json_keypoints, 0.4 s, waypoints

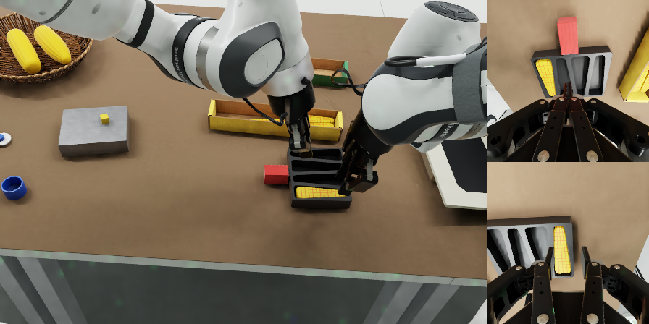R 297 -208 70, -1 19 -98, -100 1 2, 36. L 349 -141 86, -4 -31 -95, 100 -6 -2, 0. Camera -246 -17 721, 66 -1 -75, 3 -100 4
{"right": {"points": [298.4, -230.6, 188.0, 324.7, -208.2, 69.7, 268.9, -207.4, 70.6]}, "left": {"points": [354.1, -103.3, 199.5, 359.3, -141.5, 85.4, 339.4, -140.3, 85.8]}}

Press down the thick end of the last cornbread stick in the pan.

{"right": {"points": [303.1, -232.2, 183.7, 331.3, -213.1, 65.2, 275.3, -211.0, 65.5]}, "left": {"points": [318.3, -88.1, 187.0, 326.4, -135.8, 76.8, 306.2, -135.1, 76.8]}}
